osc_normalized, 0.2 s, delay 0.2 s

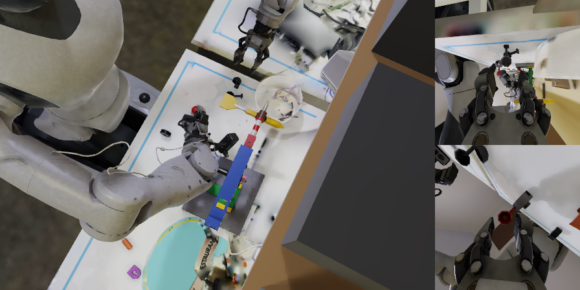R 256 114 80, -41 76 -50, -31 -63 -71, 42. L 327 319 84, -10 -70 -71, 99 -14 0, 44. Camera 508 -254 1199, -13 26 -96, 90 44 0

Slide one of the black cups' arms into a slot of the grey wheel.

[0.000, -0.003, -0.003, 0.004, 0.007, 0.004, 1.00, 0.000, 0.000, 0.000, 0.000, 0.000, 0.000, 0.28]
